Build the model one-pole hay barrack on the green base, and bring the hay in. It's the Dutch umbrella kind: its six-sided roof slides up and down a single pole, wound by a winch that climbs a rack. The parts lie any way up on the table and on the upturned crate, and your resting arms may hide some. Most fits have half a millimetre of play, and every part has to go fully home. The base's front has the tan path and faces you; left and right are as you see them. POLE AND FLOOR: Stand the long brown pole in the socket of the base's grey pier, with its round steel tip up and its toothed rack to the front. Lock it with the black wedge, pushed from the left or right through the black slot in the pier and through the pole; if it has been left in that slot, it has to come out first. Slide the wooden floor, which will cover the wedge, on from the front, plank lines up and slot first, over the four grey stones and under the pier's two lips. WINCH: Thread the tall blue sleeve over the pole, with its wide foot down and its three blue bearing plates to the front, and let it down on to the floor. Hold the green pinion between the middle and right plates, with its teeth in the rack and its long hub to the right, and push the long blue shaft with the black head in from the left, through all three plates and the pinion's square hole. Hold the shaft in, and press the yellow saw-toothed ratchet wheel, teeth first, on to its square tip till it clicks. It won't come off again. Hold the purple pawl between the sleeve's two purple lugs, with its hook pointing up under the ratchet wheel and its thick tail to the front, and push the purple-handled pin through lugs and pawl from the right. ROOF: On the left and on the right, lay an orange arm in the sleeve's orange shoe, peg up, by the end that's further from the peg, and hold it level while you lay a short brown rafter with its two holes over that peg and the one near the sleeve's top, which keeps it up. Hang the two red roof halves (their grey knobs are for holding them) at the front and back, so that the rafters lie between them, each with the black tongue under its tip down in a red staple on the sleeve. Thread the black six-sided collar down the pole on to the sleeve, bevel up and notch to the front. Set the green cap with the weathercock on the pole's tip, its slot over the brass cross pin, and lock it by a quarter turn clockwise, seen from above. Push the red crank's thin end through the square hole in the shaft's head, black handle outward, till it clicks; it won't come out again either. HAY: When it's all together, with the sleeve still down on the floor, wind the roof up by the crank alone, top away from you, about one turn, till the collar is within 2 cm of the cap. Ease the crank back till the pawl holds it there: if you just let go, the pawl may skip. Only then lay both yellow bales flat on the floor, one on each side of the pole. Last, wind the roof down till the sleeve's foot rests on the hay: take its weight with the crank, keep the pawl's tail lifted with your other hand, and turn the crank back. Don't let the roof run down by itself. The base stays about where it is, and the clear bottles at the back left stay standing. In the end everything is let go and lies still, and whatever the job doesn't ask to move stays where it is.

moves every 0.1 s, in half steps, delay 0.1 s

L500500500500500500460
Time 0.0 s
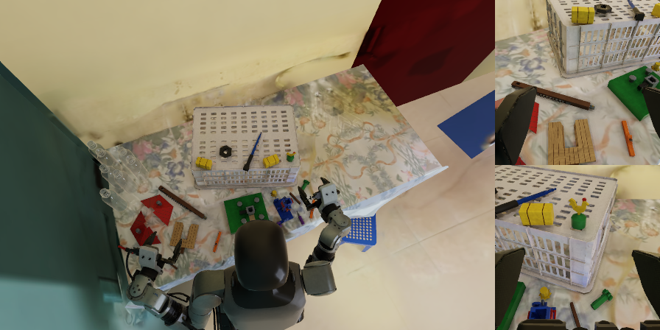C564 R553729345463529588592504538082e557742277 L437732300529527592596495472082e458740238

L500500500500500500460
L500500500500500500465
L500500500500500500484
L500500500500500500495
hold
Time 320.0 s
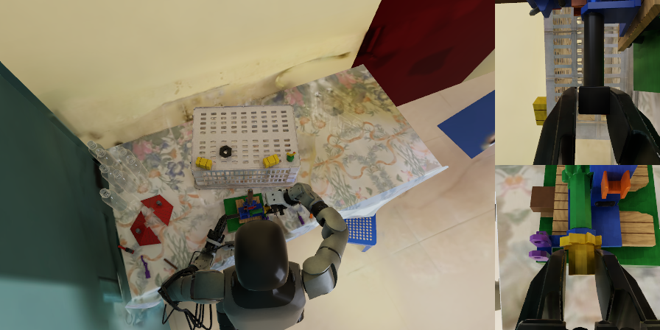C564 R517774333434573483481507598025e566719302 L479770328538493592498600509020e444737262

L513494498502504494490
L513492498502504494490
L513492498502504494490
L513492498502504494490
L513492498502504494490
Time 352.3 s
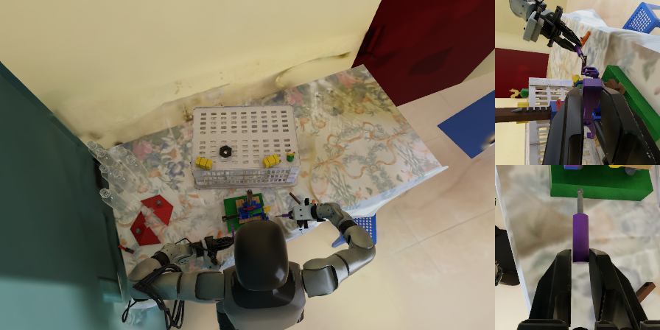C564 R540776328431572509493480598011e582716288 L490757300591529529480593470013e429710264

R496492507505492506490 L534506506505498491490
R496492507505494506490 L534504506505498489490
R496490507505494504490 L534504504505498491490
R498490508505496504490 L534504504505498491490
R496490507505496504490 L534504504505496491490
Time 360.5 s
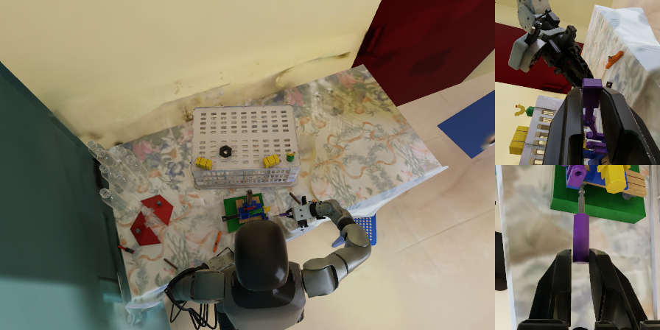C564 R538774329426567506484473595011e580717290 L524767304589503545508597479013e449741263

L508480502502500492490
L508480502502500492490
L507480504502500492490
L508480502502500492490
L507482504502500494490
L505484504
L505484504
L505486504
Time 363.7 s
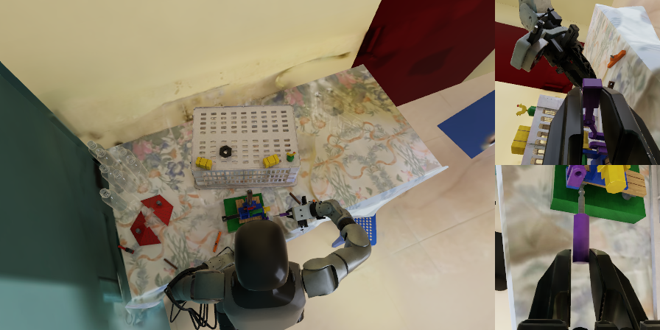C564 R538774329426567506484473595011e580717290 L524766304589502545508597479013e449741263

L499506496
L499508496
L499508496
L499506496
L499504496
L499504497
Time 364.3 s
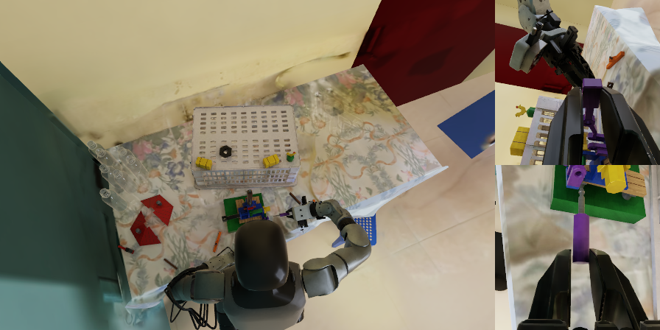C564 R538774329426567506484473595011e580717290 L524766304589503545508597478013e449741263

L499504496
L499504496
L499504497
L499504497
L499504497
L499504497
L499504497
L499504497
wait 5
L498502499
L499504502
L499504504
L500504508
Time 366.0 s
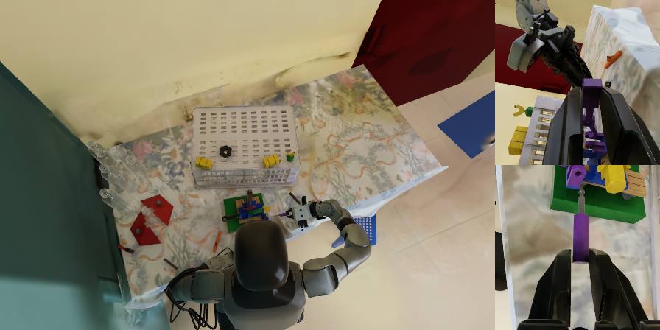C564 R538774329426567506484473595011e580717290 L523767304589504545507597478013e449741263

L499500510
L500500508
L499498510
L498498514
L500498513
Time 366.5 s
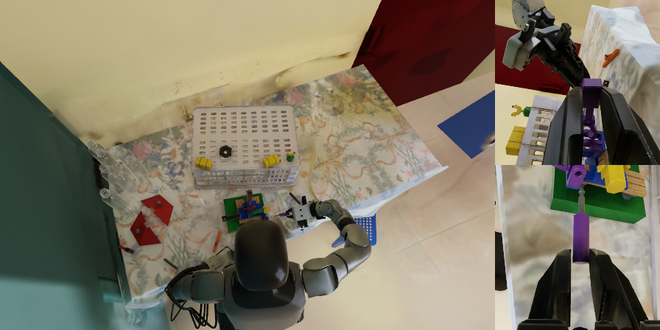C564 R538774329426567506484473595011e580717290 L523768305590504544506597478013e449741264

L500498513
L497498516
L498498514
L499498510
L500496508
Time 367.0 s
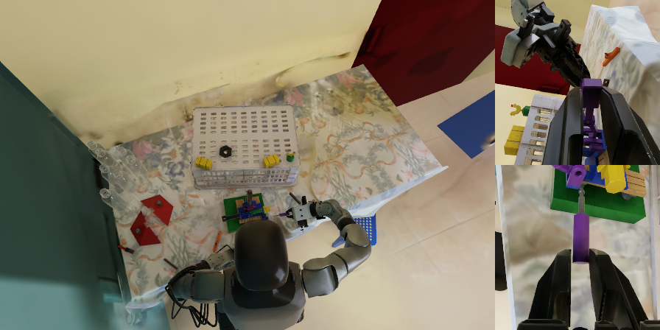C564 R538774329426567506484473595011e580717290 L523769306590504544506597478013e449741265

L500496508
L500496508
L500496508
L500496508
L500496508
L500496506
L501496504
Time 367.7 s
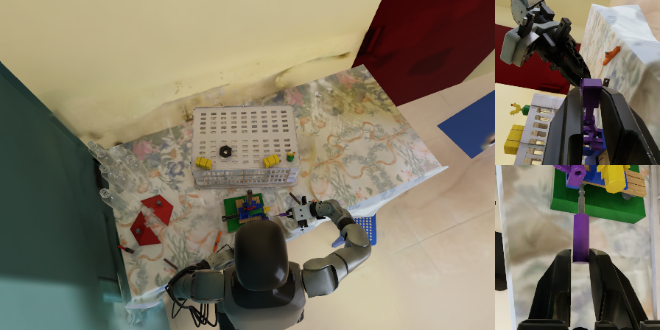C564 R538774329426567506484473595011e580717290 L523768307589504545507597478013e449741265

L501496504
L501496504
L501496504
L501496504
L501496504
L501498503
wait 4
L498502506502500501490
L496502513
L496506513
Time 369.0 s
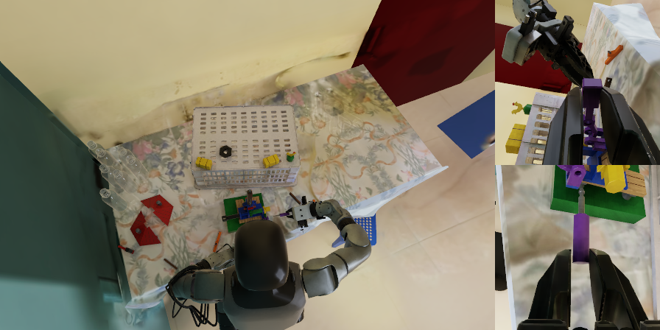C564 R538774329426567506484473595011e580717290 L523768308589503545507598479013e449741266

L496506513
L496506511
L495506511
L495506511
L496506511
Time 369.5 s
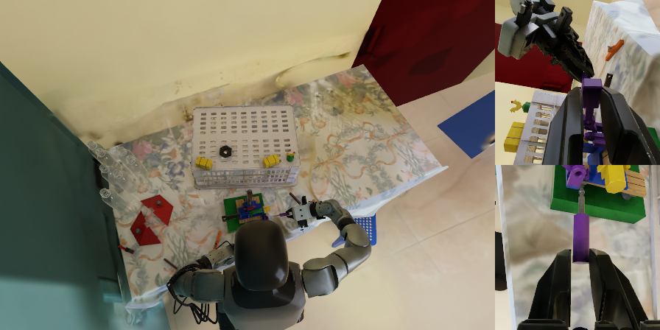C564 R538774329426567506484473595011e580717290 L522769310589503545507598479013e450741268

L496504511
L496504511
L495504511
L495504509
L495504509
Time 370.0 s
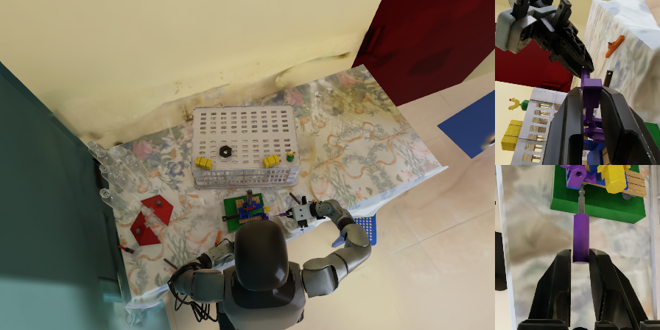C564 R538774329426567506484473595011e580717290 L522770312589503545507598479013e451741269

L496504511
L496506511
L496506511
L495504511
L496502507
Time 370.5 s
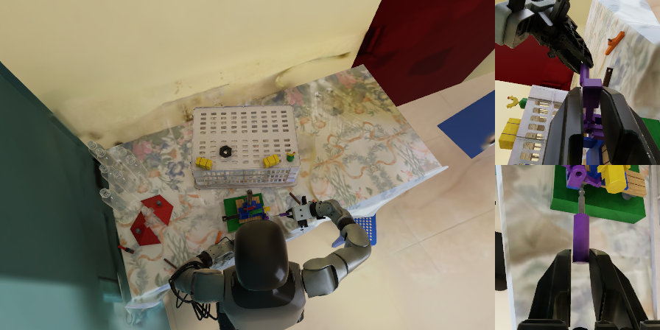C564 R538774329426567506484473595011e580717290 L521771314589503545507598479013e451741271

L497502503
L497502503
hold
hold
hold
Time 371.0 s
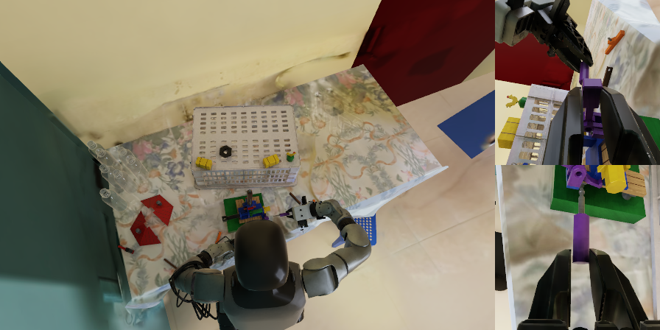C564 R538774329426567506484473595011e580717290 L521771314589503545507598479013e451741271

hold
hold
L499500504
L501500504501498503490
hold
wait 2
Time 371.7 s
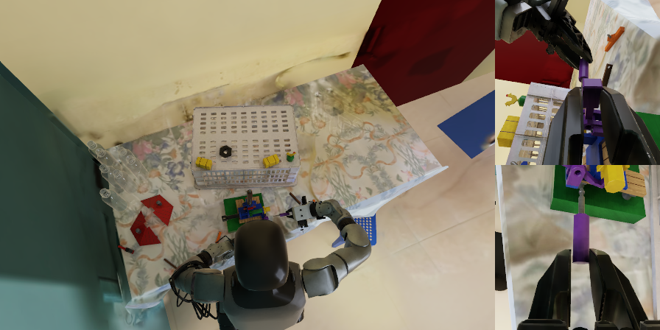C564 R538774329426567506484473595011e580717290 L521771315589504546506598480013e451741271

hold
hold
hold
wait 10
R492502500498496499490e496502505
R478506497495492494490e490502512
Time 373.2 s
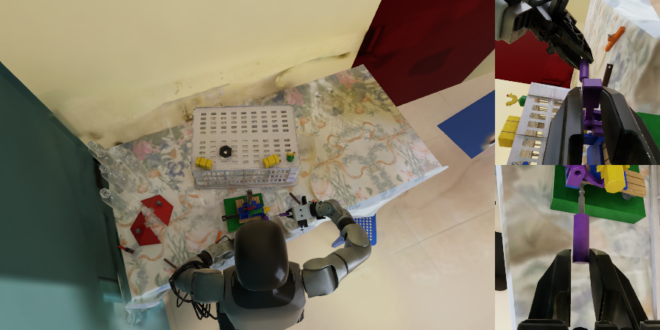C564 R537774329426567506483473595011e580717290 L521771315589504546506598480013e451741271

R472508496494492494490e490502514
R481510492494494494490e494500506
R492508491495496496490
R497504495
R497504495
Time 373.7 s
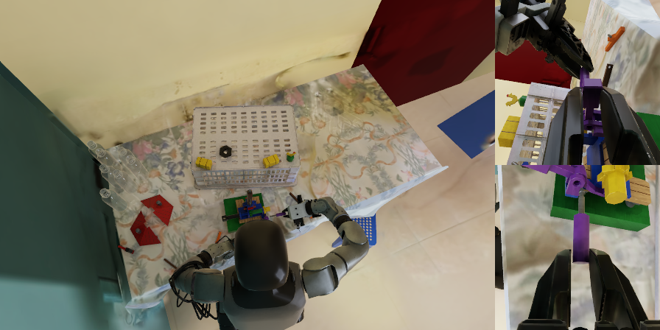C564 R534774329428569502480476595011e579717292 L521771315589504546506598480013e451741271

R497502497
R497504495
R497504497
R497502497
R497502495
R499504496
R499504496
R501504498
R499504497
